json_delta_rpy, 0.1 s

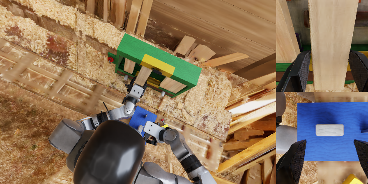R 145 -114 86, -10 51 -85, 100 5 -8, 63. L 349 23 116, 99 8 -15, 8 -100 0, 47. Camera 71 32 857, 28 -3 -96, 46 -87 16

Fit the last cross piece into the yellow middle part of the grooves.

{"right": {"grip": 0.78}, "left": {"grip": 0.02}}
